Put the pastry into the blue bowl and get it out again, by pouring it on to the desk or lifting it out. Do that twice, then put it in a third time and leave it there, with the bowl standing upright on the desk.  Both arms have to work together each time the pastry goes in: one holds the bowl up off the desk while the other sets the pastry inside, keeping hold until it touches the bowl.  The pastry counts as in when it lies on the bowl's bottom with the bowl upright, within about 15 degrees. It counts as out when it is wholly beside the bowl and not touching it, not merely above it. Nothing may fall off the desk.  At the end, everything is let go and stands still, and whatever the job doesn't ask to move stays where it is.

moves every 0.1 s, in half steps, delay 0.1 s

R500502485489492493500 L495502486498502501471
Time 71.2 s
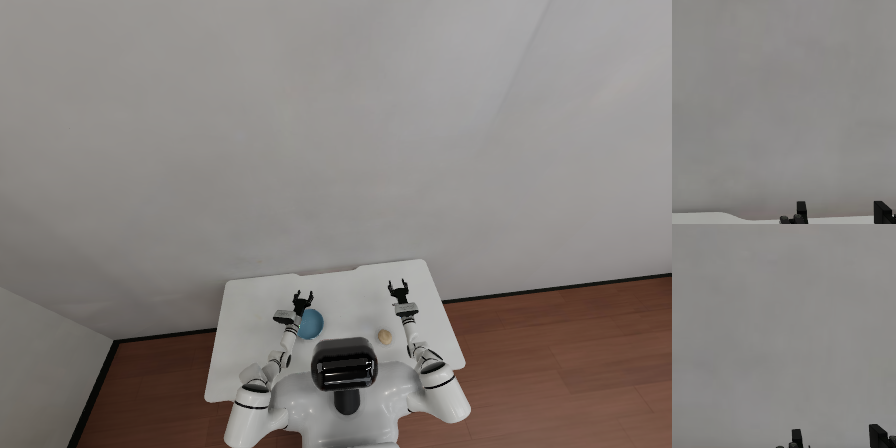C549 R567798407491508599599490510059e572744298 L451802397520518596597483483059e426744285

R499502471476484488500 L488504474494504500471
R510502447469480484500e630470395 L478506459491506502481
R510502430468478481500e613458405 L472506449493506502500
R509504426467478483500 L471508445493506502500
R509506432469480484500 L471508445493506502500
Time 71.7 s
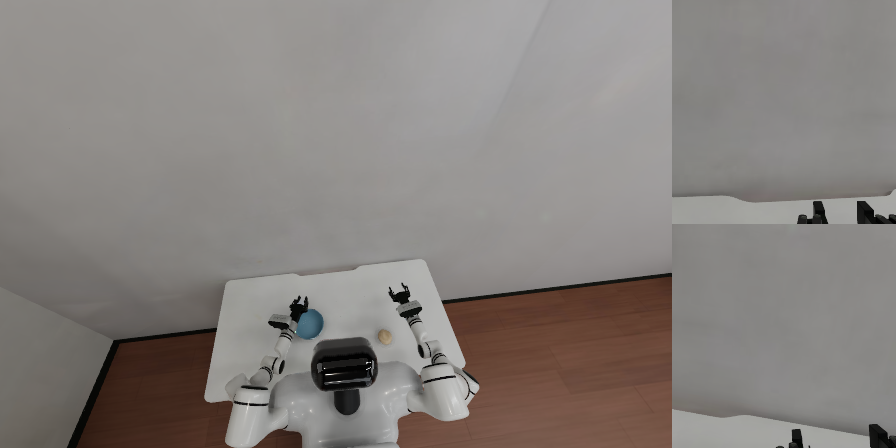C549 R565798398479529593595483527059e593739282 L448803388524523594596482480031e417743277

R508504436472482482500 L473506445493506502500
R508504438472482482500 L471508445491504502500
R506504437471480484500 L473508444491506502500
R508504438472480482500 L473508444493506504500
R506504437472480482500 L471508445493506504500
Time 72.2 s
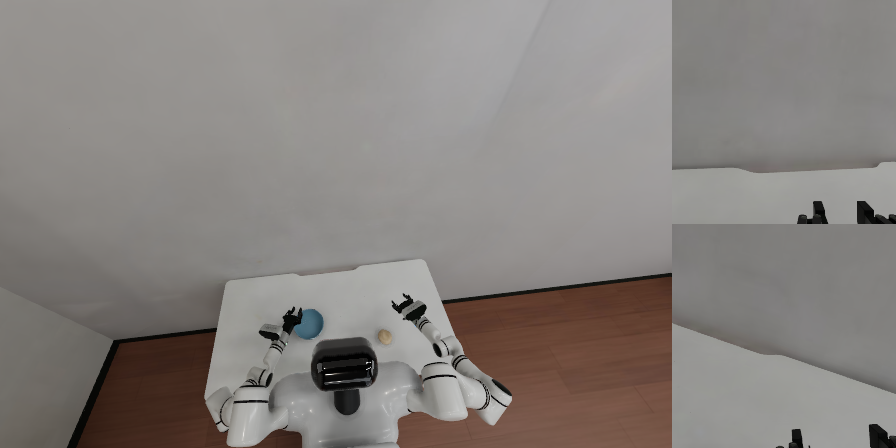C549 R566800382470555578585479548059e607727275 L442805374528529591595482476031e407739267

R504502437472480482500 L473508445491506502500
R505502439472480482500 L473506445493506502500
R503500441472480482500 L473504445493506502500
R505500439472480482500 L473506444493506502500
R503500441472478482500 L473506445493506504500
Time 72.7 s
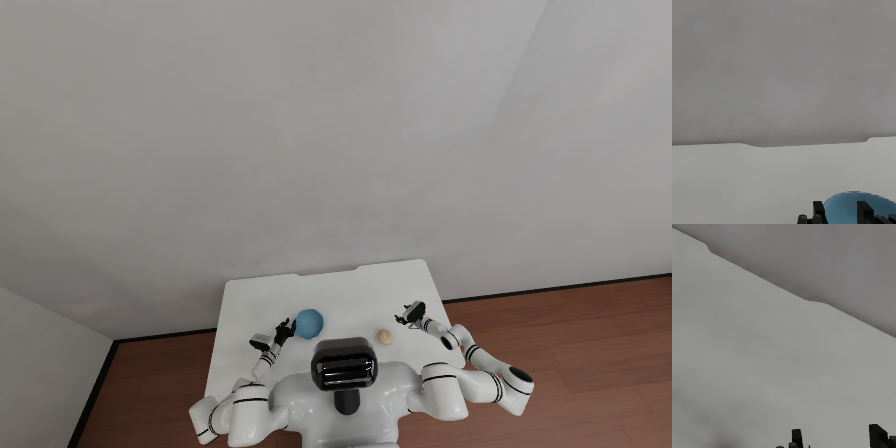C549 R566801367468577555573483566059e616711280 L436806361532536588594482473031e399733260

R505502441472478482500 L475508446493506504500
R504498443473480483500 L475506446493506502500
R503498466484488490500 L484504465
R501498471488488491500 L489502479496502501500
R503502466484488490500 L494500482496504501500
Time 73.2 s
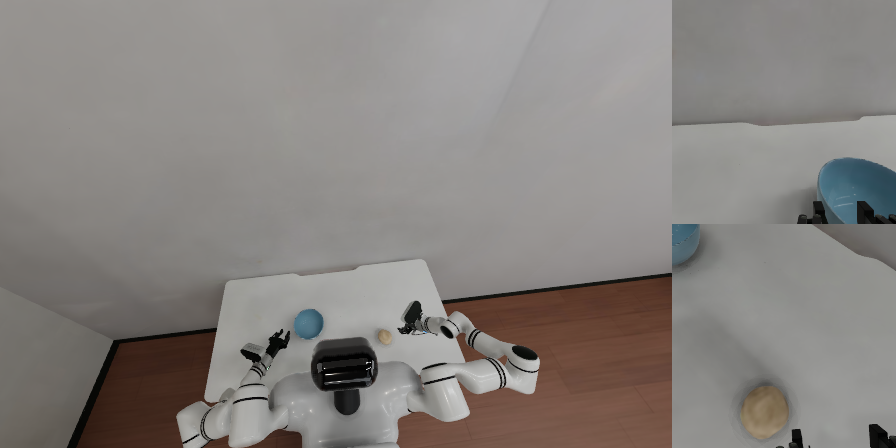C549 R567801354471590533560490579059e619699290 L431808350535541584594482470031e394727256

R501500465484488490500 L491502479496504501500
R500498477489492493500 L491502485
R501498482491492496500 L496500493
R503500482491492496500
R504500485491494494500
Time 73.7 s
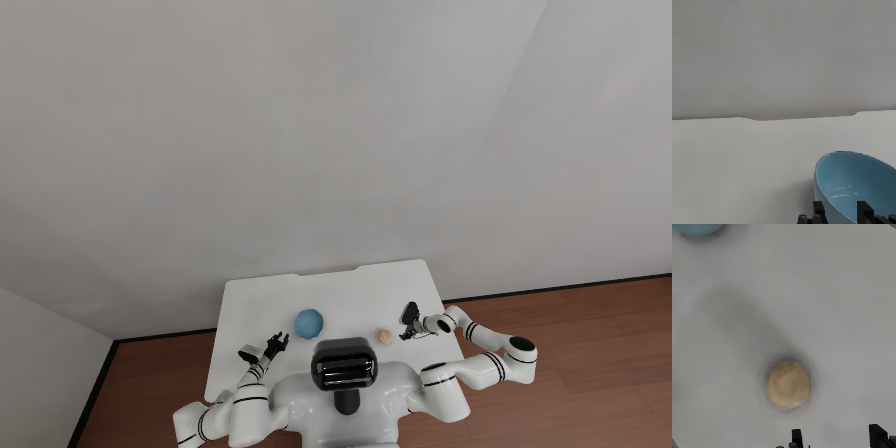C549 R567801347475595521553496585059e618695295 L429808347537542583593481469031e393725256

R504502485491494494500
R502500484491494496500
R502500484491494496500
R502500490493496494500
hold
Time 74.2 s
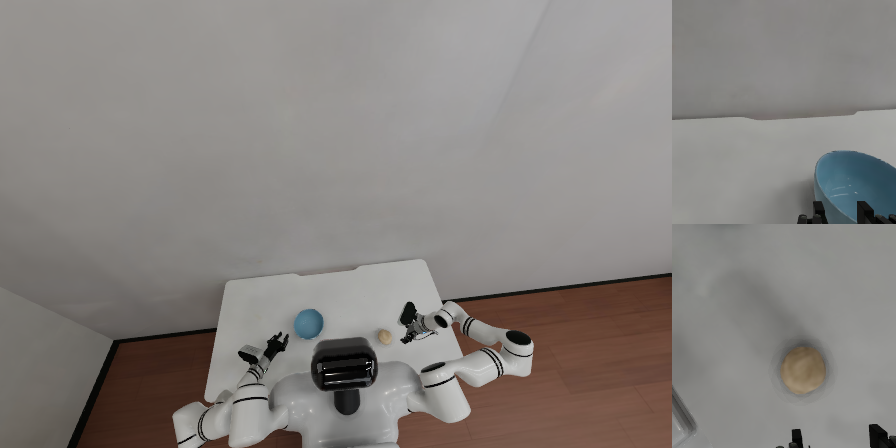C549 R567801343478597512549500587059e617694298 L429808347537542583593481469031e392725256

hold
hold
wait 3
R491510502498516500500 L504502507
R481520501497530497500 L509506515
R463530499495532497500 L514508524
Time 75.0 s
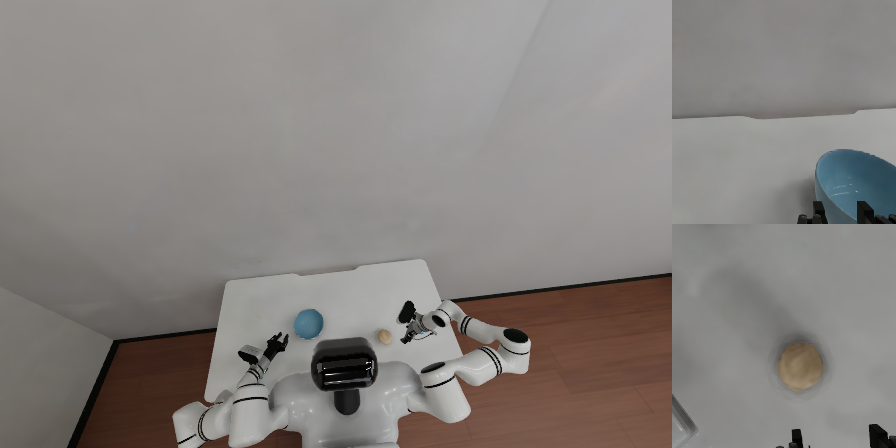C549 R567803343481597512556501583059e616696301 L429809347537543583593481469031e393725256

R455538499495530497500 L519508532
R452540500495530497500 L520508534
R452540500495532497500 L520508534
R454542503495532495500 L520508534
R456540501495530497500 L519508532
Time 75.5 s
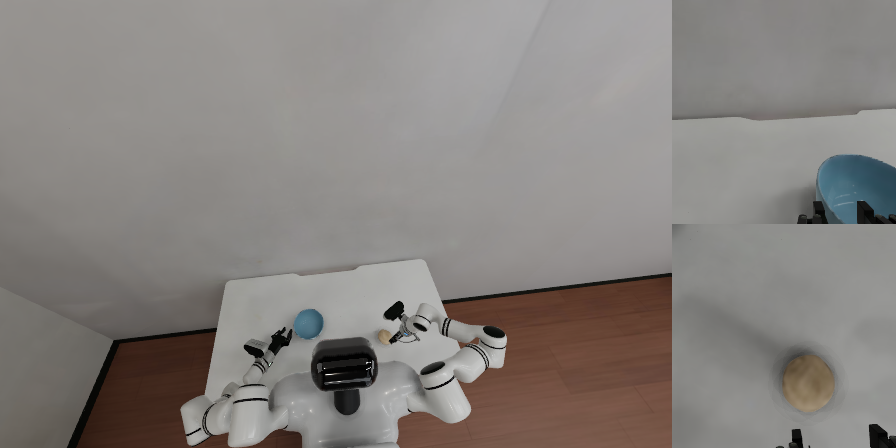C549 R557812344489599512580501560059e609710307 L433811354536543583593481469031e395729261

R471526499496516499500 L515504522
R482524499496514499500 L511502519
R485526500497520497500 L511504519
R482526499497518497500 L511504519
R484520498497512497500 L511502515
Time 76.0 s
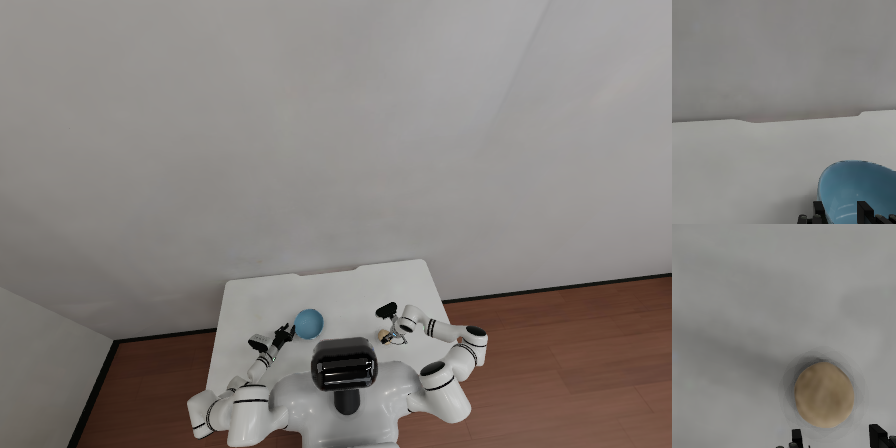C549 R551819344493599510590501544059e601719310 L435813358537543583593482468031e397731264

R494510500498506500500 L508500510
R498510501500508500500 L508500508
R500514500499512498500 L508502510
R499516498499514498500 L507502512
R498514500498514500500 L507502512
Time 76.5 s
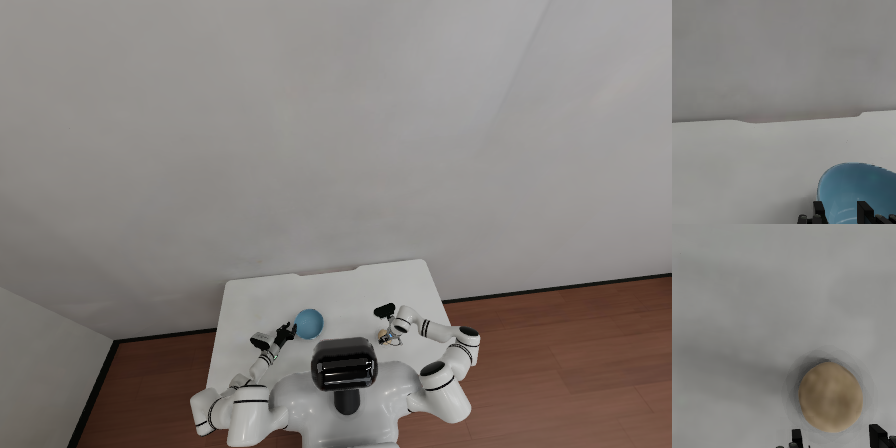C549 R550823344496599509594500535059e597723311 L437813360537543583593482468031e398732266

R498516500496512499500 L507500512
R500512500498510500500 L508500510
R498504500 L505500505
L503500503
L503498503
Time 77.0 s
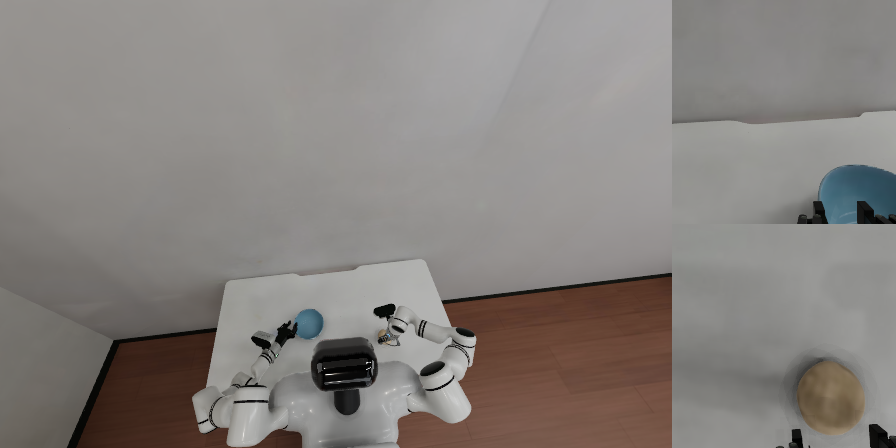C549 R550825344498600508596500528059e595725311 L437814362536543583593482468031e399733267

L503498503
L503498503
L503498503
L503498503
L503498503
L503498503
L504498501
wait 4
R499504506 L502504509
R499508510 L502506515
R499518518 L506516526
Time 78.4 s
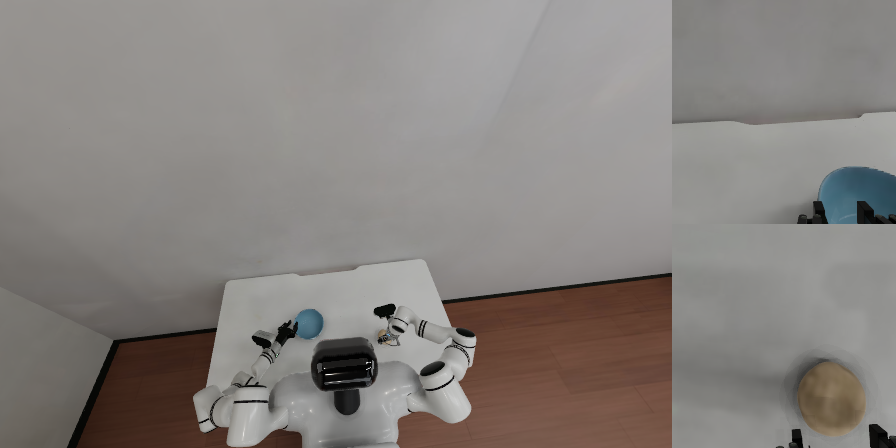C549 R550826344497600509596500528059e595725311 L438814363536543583593481469031e400733268

R498528524 L508524533
R498530516 L510528527
R497530505 L511528521
R498526500 L509524515
R500522498 L508516510
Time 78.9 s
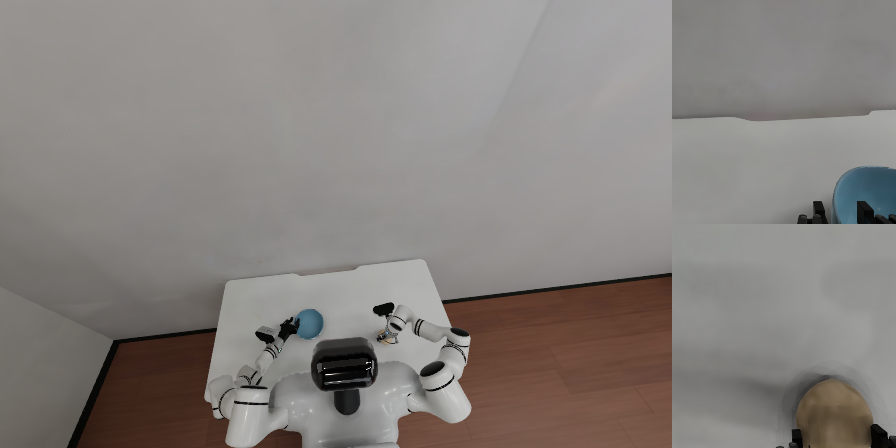C549 R550832348497600509596500528059e592728312 L439820369536543583593481469031e405737276

R500516498 L503508505500502502470
R499512498 L502502500500502502470
R499508496 L502500500500500500482
R499506496
R499504498498500500488
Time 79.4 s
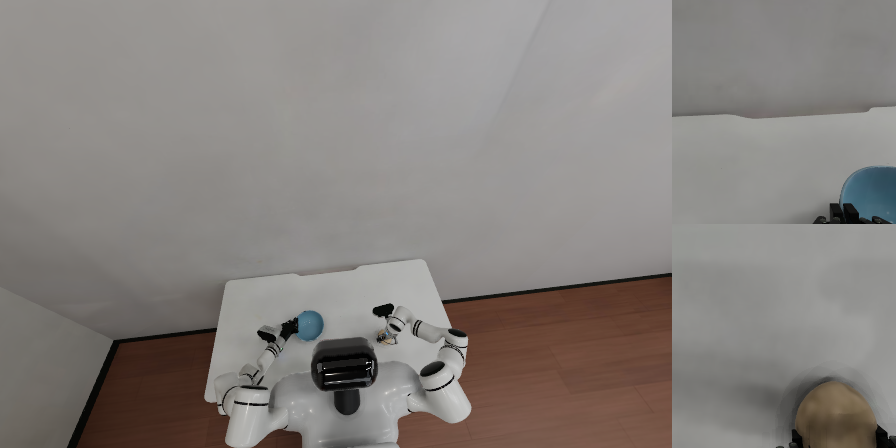C549 R550835348497600509596500527059e590729312 L440821370537543582593481469004e408738278

R499502498498500500488
R499502498498498500491
R499502498500498500492
R499502498500500500492
R499482498
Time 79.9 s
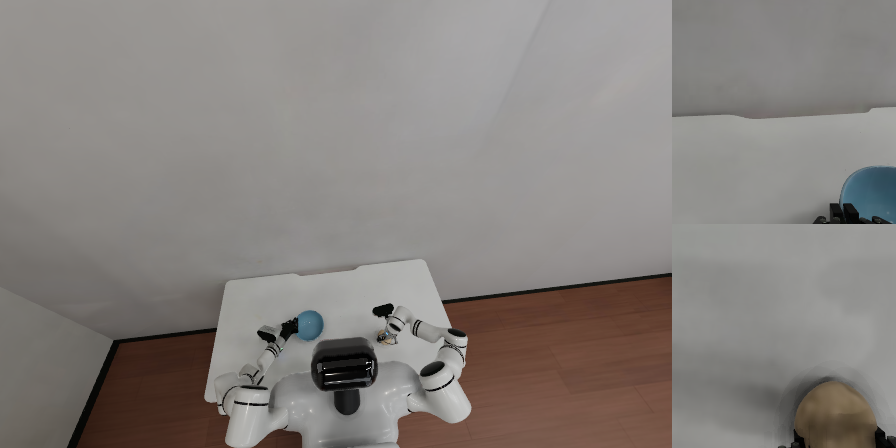C549 R550835348497600509596500528056e591728312 L440821370536543583593481469004e408738278

R499464498
R502440500502488500490 L500482500
R501424502504476501490 L500466500
R492410506505472503490 L512448501500506500497
R485404509507472504490 L527440501500510502497
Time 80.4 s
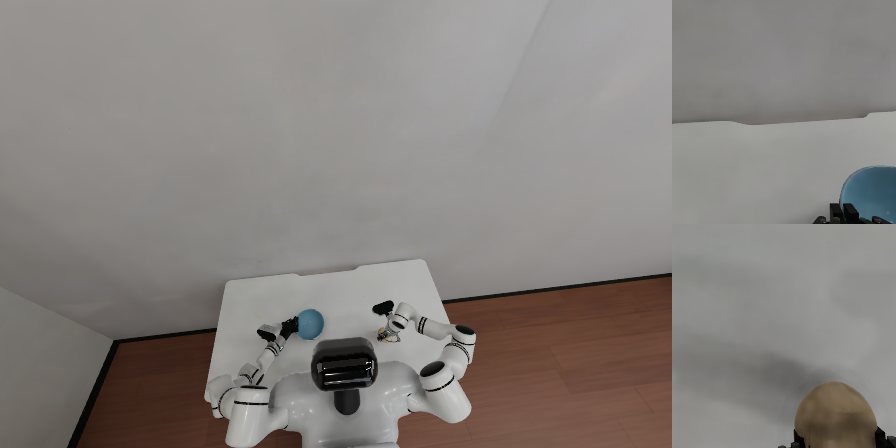C549 R548822347495599509593501538056e595723313 L441817370537543582593481468004e404736276

R470426513506476501490 L551456503500512500497
R459452514504480501490 L565482502500510500497
R448462516503482503490 L574496501500508500497
R465476509503488503490 L557494502
R460484510504488501490 L553498501499506498497
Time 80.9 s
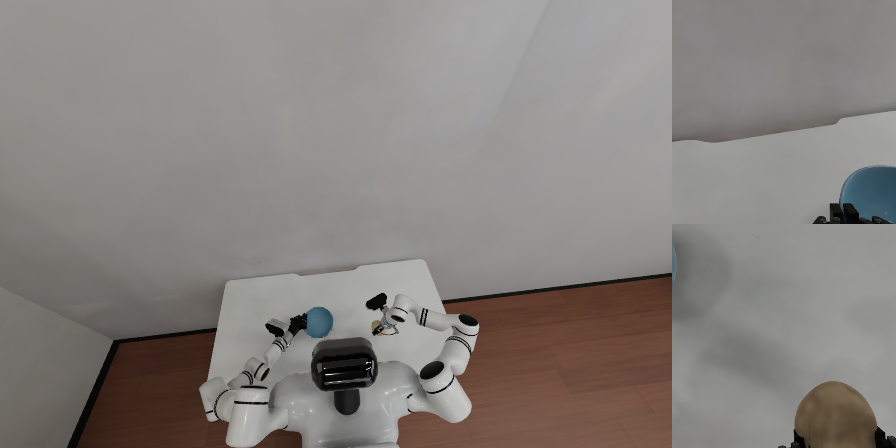C549 R540807351490599512584502554056e596716319 L454810371543543579590482461004e402735274

R449488512502484500490 L564500502498508500497
R434486516503480503490 L581496504500508500497
R458492510502488500490 L557496502
R458496510502488500490 L558498500500506498497
R451496512502484500490 L565502502500508500497
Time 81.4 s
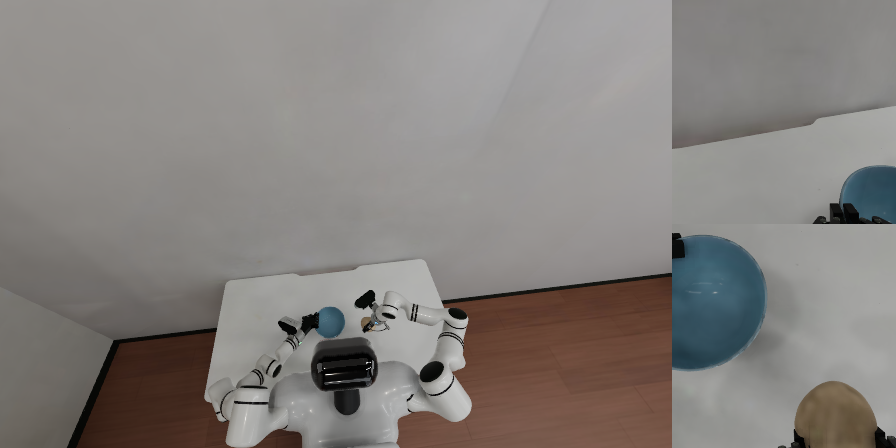C549 R528804354487598514577502563056e589715324 L468810371547543577588482457004e407739274

R436494515503482503490 L580500504500510498497
R456496509501488502490 L555498502500506498497
R458498510501488502490 L541500500500506500497
R456498511502488500490 L537500501
R450496510503488503490 L539498502500506500497
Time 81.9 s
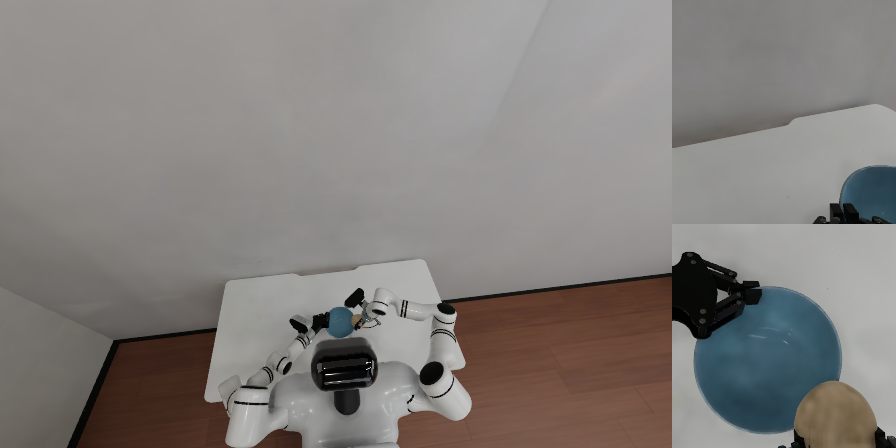C549 R517803357483598514569501572056e581715328 L481810372551543575586482452004e413742276

R459498508502488500490 L533498500500506500497
R471498507502492500490 L525500500
R483498504 L515500500
R487500503500494500490 L512500501500504500497
R486500505502490500490 L512500501
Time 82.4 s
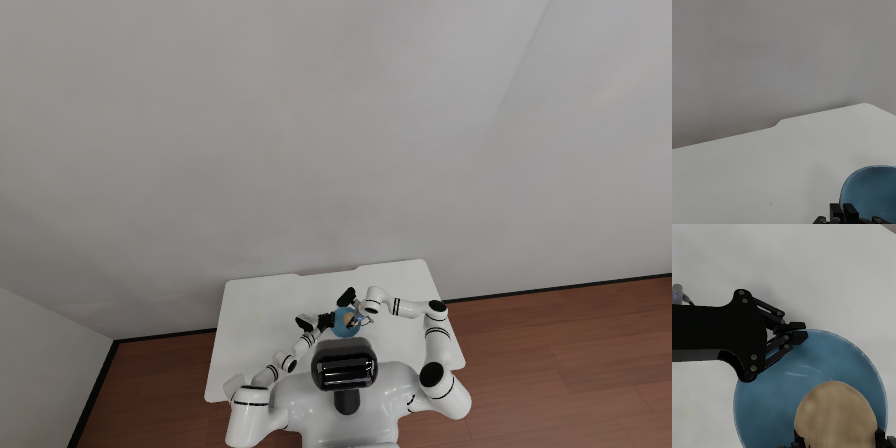C549 R509802359481597514564501577056e575715331 L487810372553543573584482449004e416743278

R483500504502490500490 L512500501500506500497
R485500502502492500490 L512500501e497494518
R483500502502492500490 L510500501501506502497
R485500502502492500490 L510500501
R489500503500494500490 L506500501
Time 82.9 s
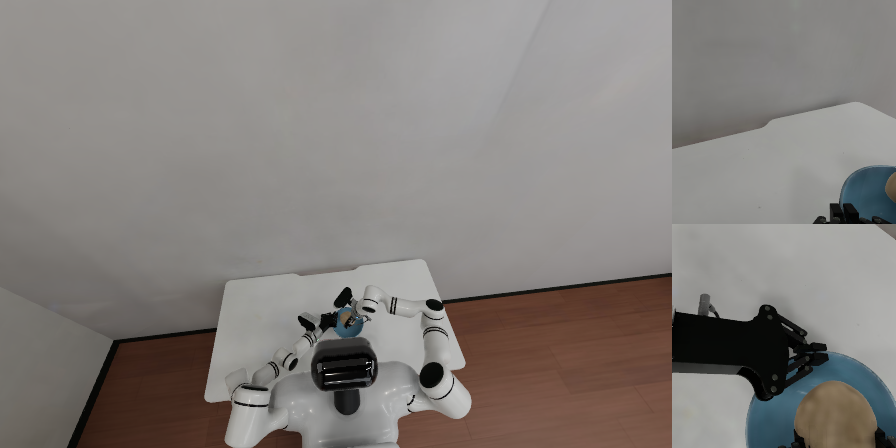C549 R505802360479597515557500582056e573715332 L490810372556543571582481446004e416742281

R496500501
hold
hold
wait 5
R500524500
R498546500
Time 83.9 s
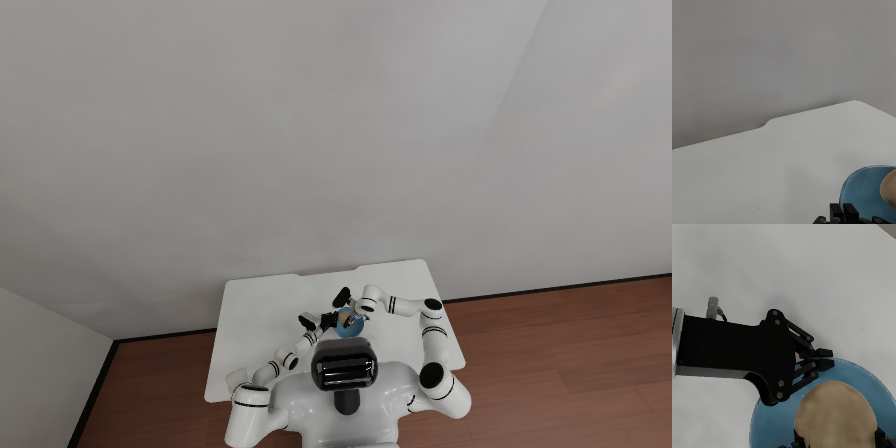C549 R504802360479597514556500583056e572715332 L490810372556543571582482446004e416742282

R499558496
R499556496
R500558498
R500558498
R501546496
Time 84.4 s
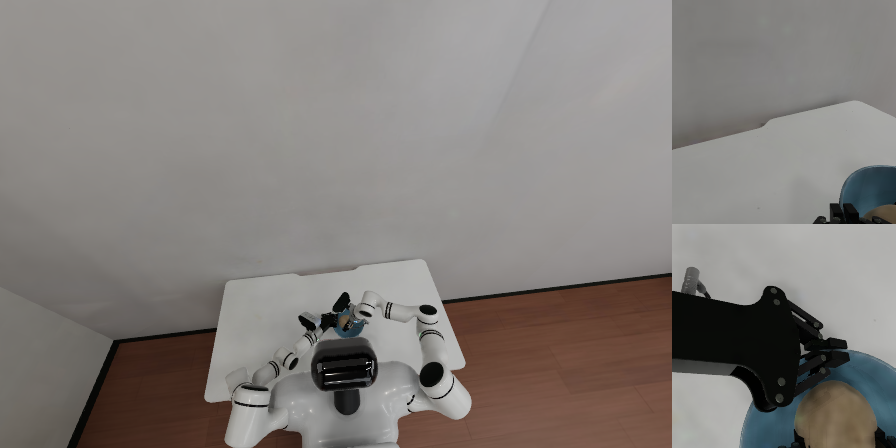C549 R504816360479597515556500583055e569721329 L491810372556543571582482446004e416742282

R499532496
R500520498
R500516498
R502512499
R502508499
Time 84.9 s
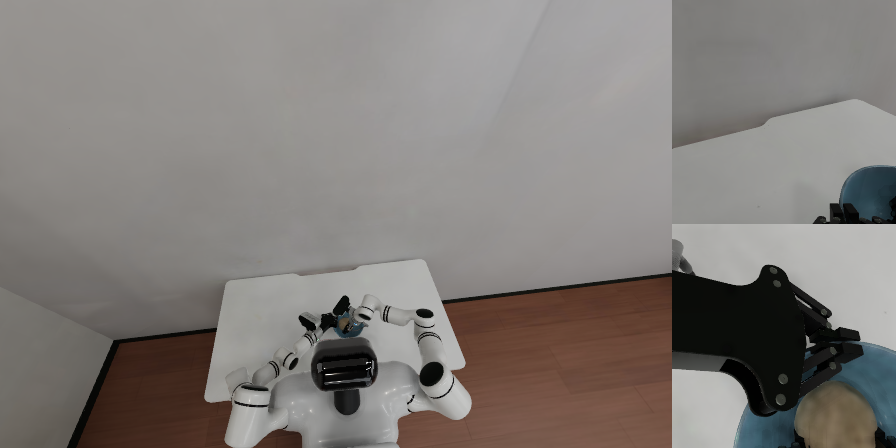C549 R503822360479597514556500583055e568724327 L490811372556544570582482446004e416742282

R519508489500500500514 L501496502
R537510478 L501496502
R534504480 L501496502
R519492489
R505480497
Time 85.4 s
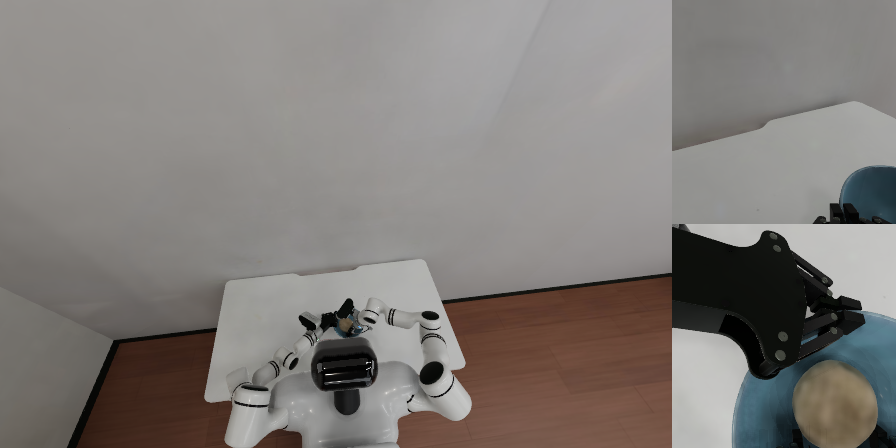C549 R508823357478597514556500583059e572725326 L491810372556543571582482446004e416742282

R504478499 L499504498
R504474501494500492500 L499504498
R504472499490500483500 L499504498
R501468502489500481500 L496504499
R499470498487498480500 L496504499
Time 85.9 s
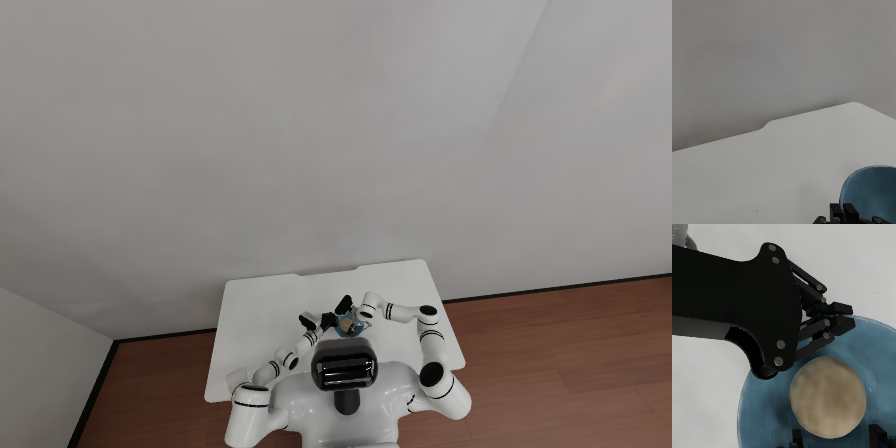C549 R509817356486599509556500583059e569721329 L491810372556543571582482446004e416742282

R500482502493500488500 L496504499
R498492501 L496504499
R502500499 L496504499
L496504499
L496504499
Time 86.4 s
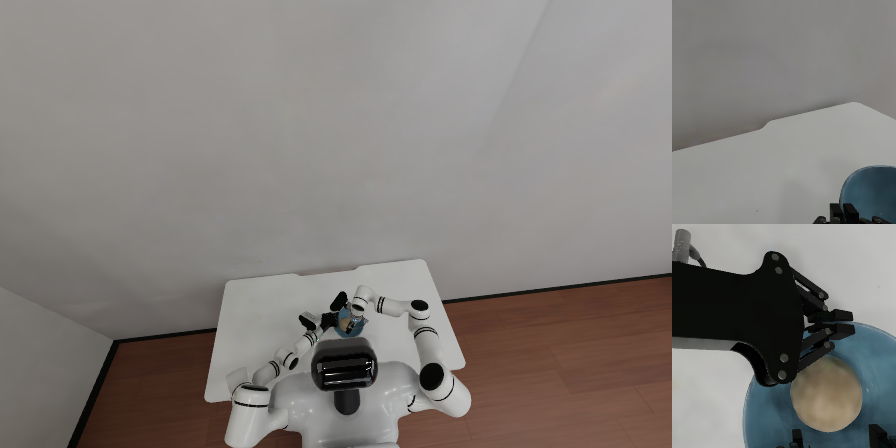C549 R509814357493600505556500583059e562717332 L491810372556543571582482446004e416742282

hold
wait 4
R496502501
R489504503
R477512509
R466518512
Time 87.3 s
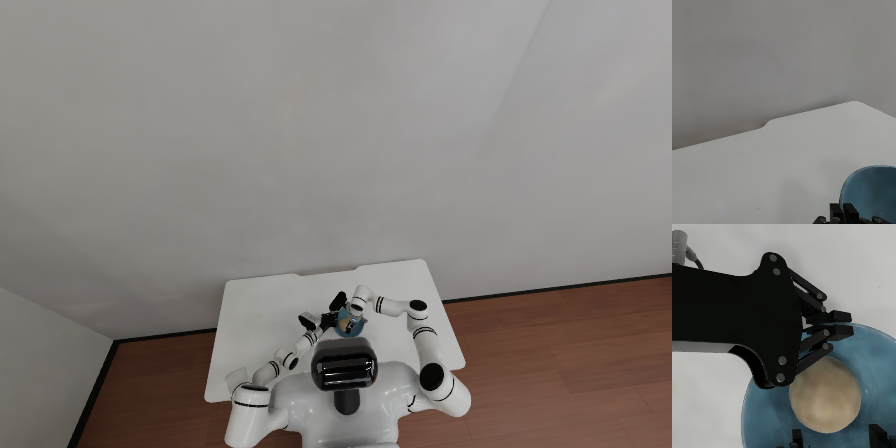C549 R508814357493600505556500583059e561718332 L491810372556543571582482446004e416742282

R473522508
R485526502
R496524501
R498520500
R499516498
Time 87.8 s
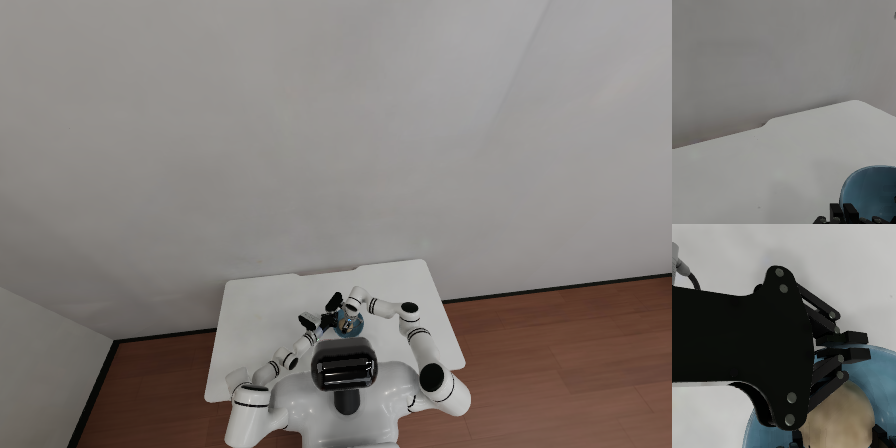C549 R504820359493600505556500583059e555720331 L490810372556543571582482446004e416742282

R499512498
R498508500
R500506500
R500504500500500500488
R500502500500500500488
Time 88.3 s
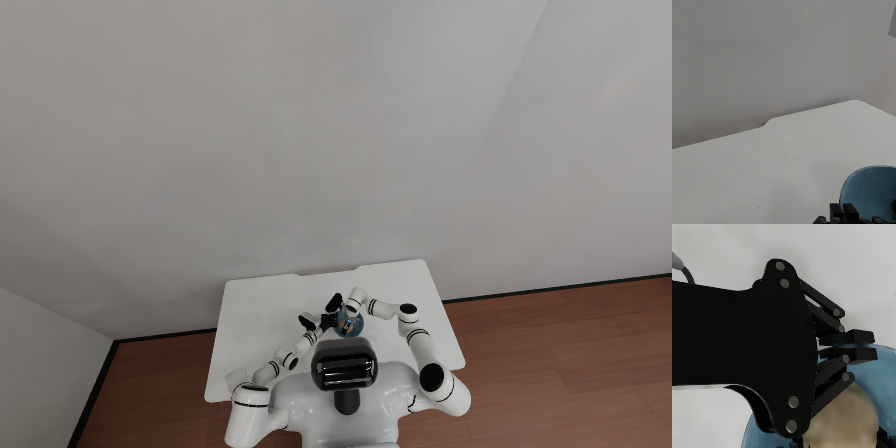C549 R504822359493600505556500583057e554720330 L490810372556543571582482446004e416742282

R500502500500500500492
R500500500500500500492
R500500500500500500492
hold
R500480500
R500460500
R502432500
R504416501
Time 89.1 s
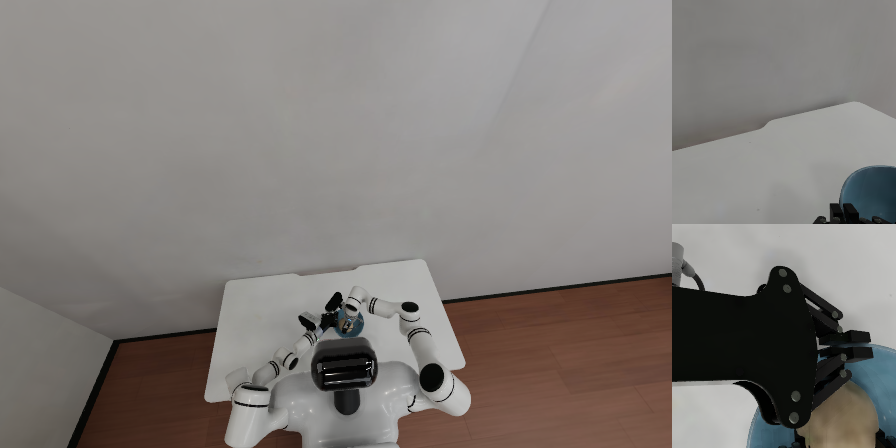C549 R504816358493600505556500583055e556718332 L491810372556543571582482446004e416742282

R527412499e552448524
R551416493e570446518
R573448490
R577476489
R578490485
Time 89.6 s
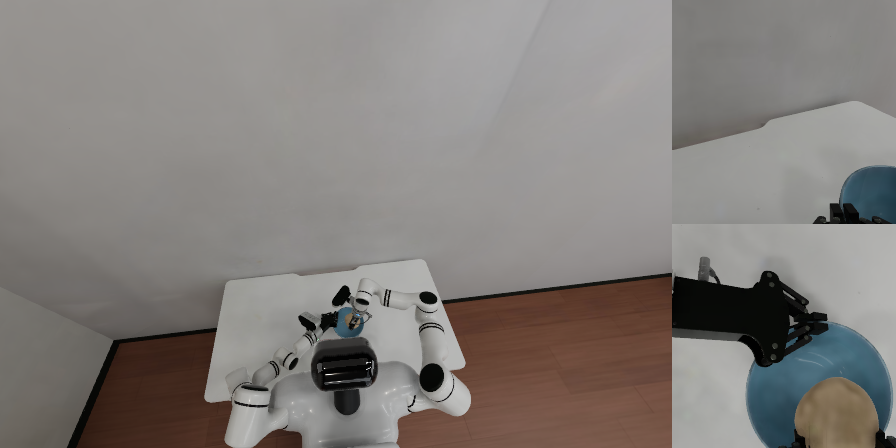C549 R514799356493600505556500583055e569708335 L491810372556543571582482446004e416742282

R576496485
R575502482
R573504482
R572516484
R563524487
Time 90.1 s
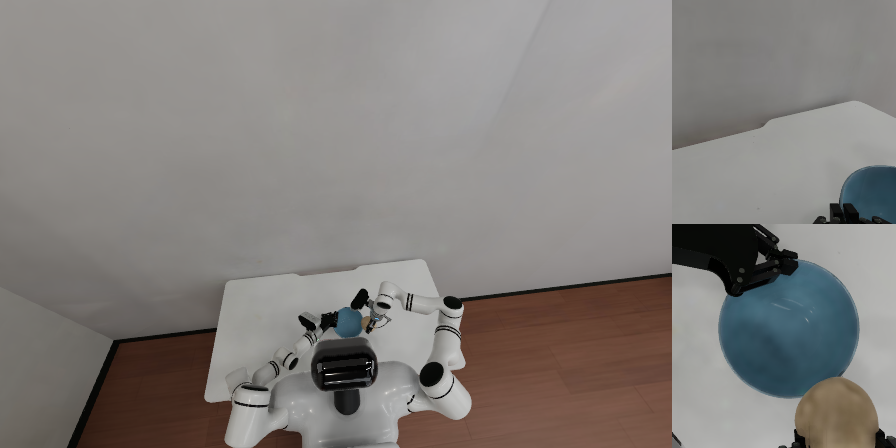C549 R532799351493600505556500583055e586707330 L491810372556543571582482446004e416742282

R552524489
R540520490
R522512493
R514514495
R509518498
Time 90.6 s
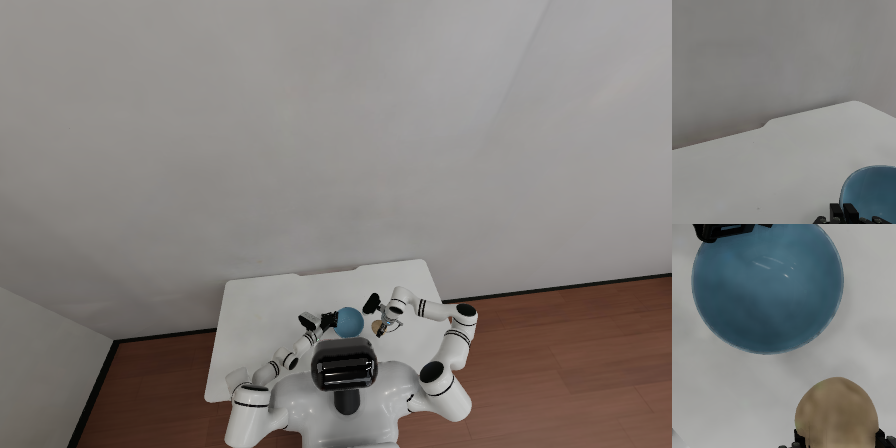C549 R542804349493600505556500583055e595708324 L491810372556543571582482446004e416742282

R514520495
R509516498
R507514498
R507514498
R509516498
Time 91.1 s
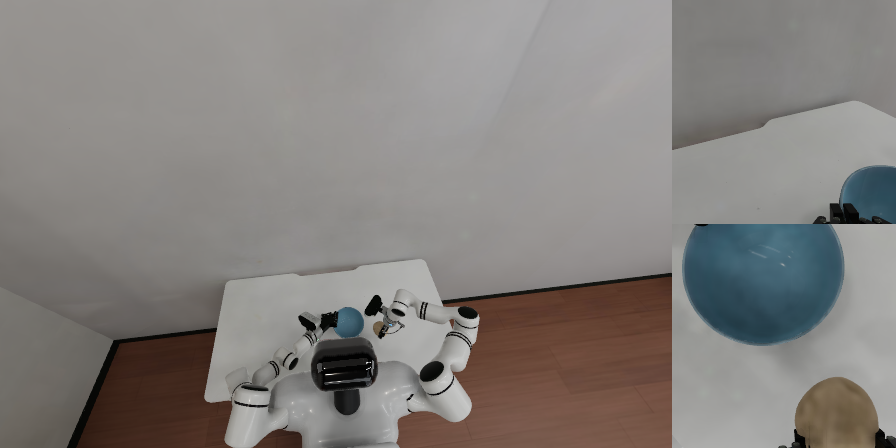C549 R544807349493600505556500583055e596709322 L491810372556543571582482446004e416742282

R507516498
R504510499
hold
hold
hold
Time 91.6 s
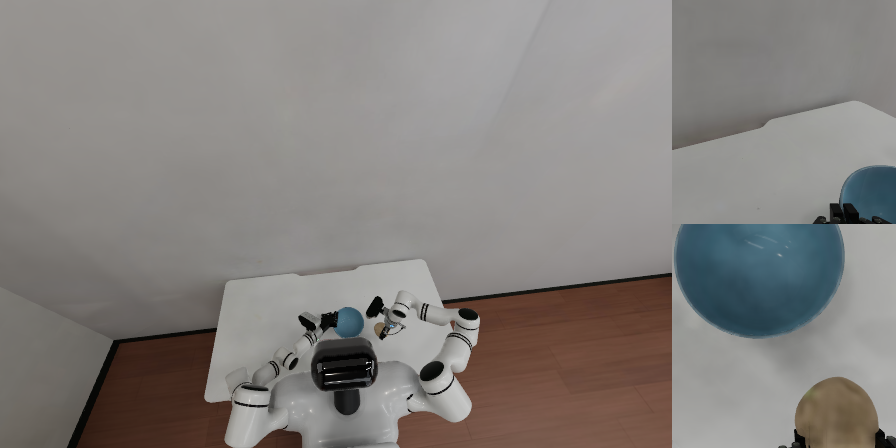C549 R546810348493600505556500583055e596710322 L491810372556543571582482446004e416742282

hold
R484476504
R469452509
R446450517
R437464519
R430472517
R454482511
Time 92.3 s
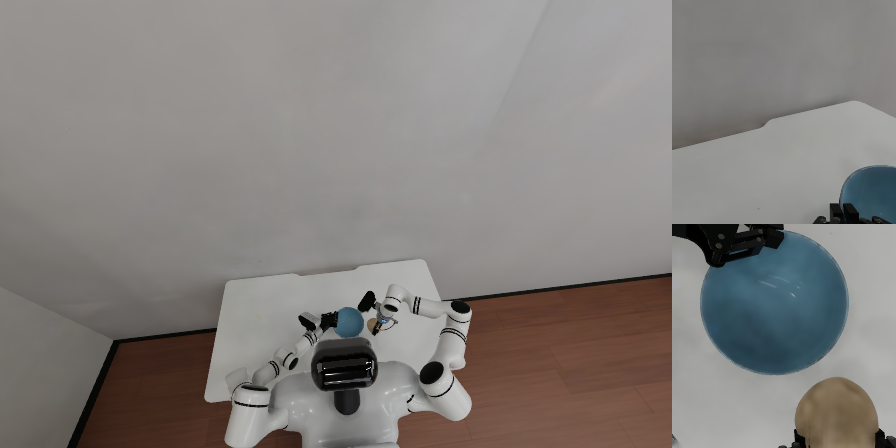C549 R535801351493600505557500583055e589708327 L491810372556543571582482446004e416742282

R454492511
R445498515
R423496519
R449496512
R450502510
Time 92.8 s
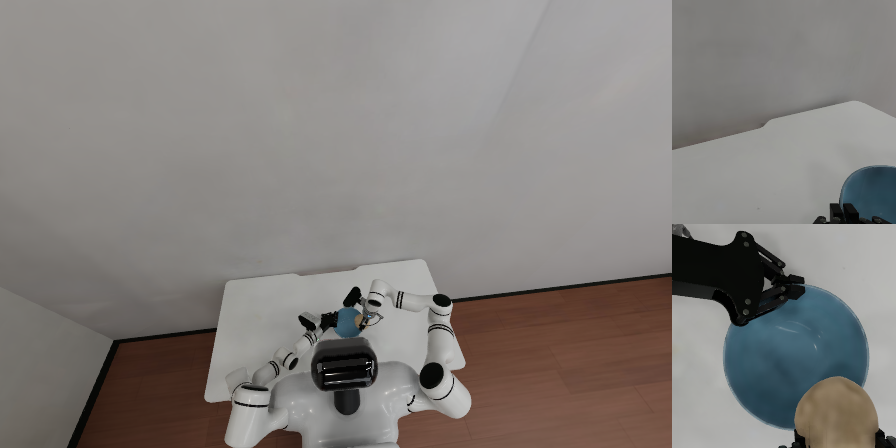C549 R521800355493600505556500583055e576708333 L491810372556543571582482446004e416742282

R443512514
R425514518
R450508510
R468530504
R474554506
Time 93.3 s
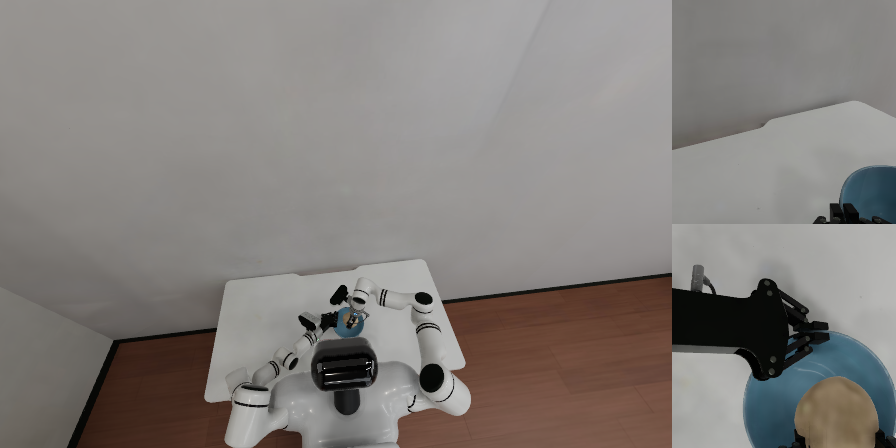C549 R509803358493600505556500583055e563711335 L491810372556543571582482446004e416742282

R470566505
R477564502
R487564501
R496550499
R499538496
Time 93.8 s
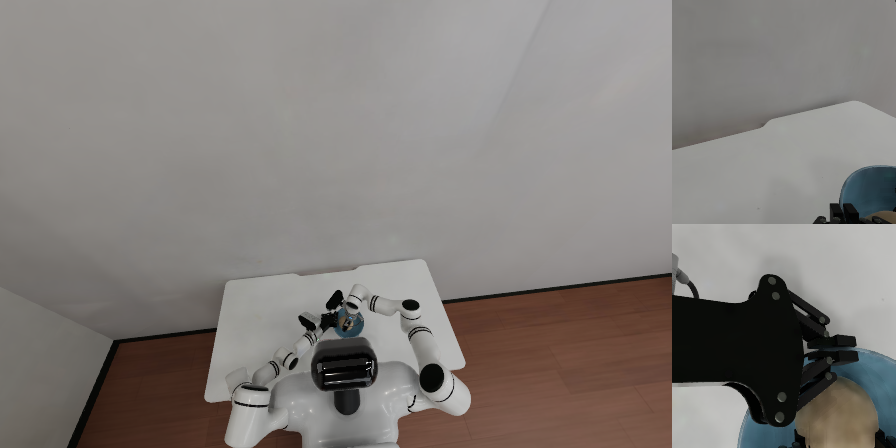C549 R505818360493600505556500583055e555717332 L491810372556543571582482446004e416742282

R499524498
R500516498
R502510500 L502496500
R502508500 L504496501
R519510489500500500514 L504494501
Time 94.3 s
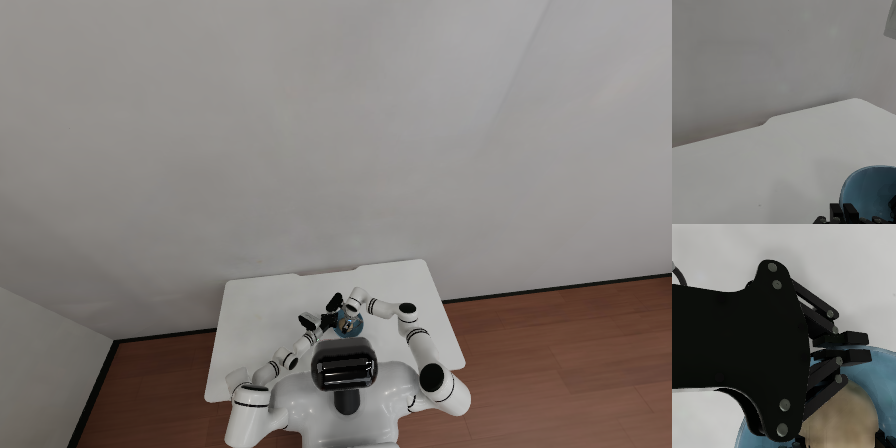C549 R504822359493600505556500583055e554720331 L490811372556544570582482446004e416742282

R537512478 L504494501
R536502480e536494505 L503492503
R517488492e520486509 L502496500
R504474499
R502466500
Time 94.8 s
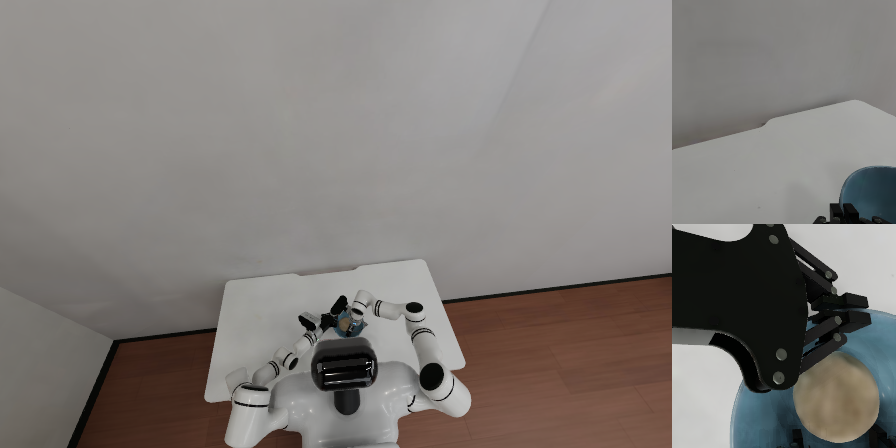C549 R509822356493600505556500583058e560719331 L490810372556543571582482446004e416742282

R502458500
R502452500
R500470502
R499488504
hold
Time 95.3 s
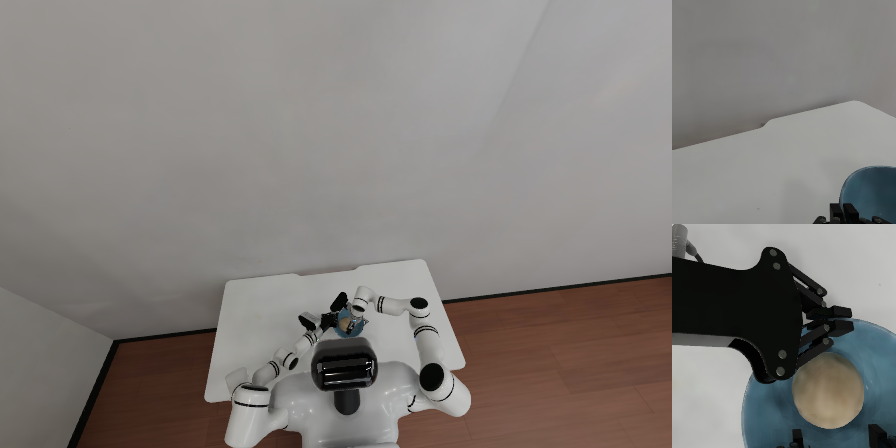C549 R509814356493600505556500583058e562715333 L491810372556543571582482446004e416742282

hold
R495500503
R490502506
R477510511
R465518516
R473524510
